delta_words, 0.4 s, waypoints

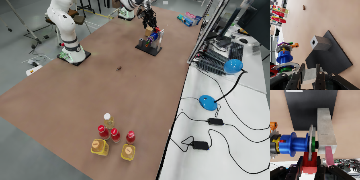R 231 543 1093, 53 78 -33, 51 1 86, 31. L 151 602 1245, 0 57 -82, -24 80 55, 27. Camera 767, 5 83 56, 100 -6 0

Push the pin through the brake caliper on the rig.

R tipleft 1 open 12 L tipaway 0 close 1
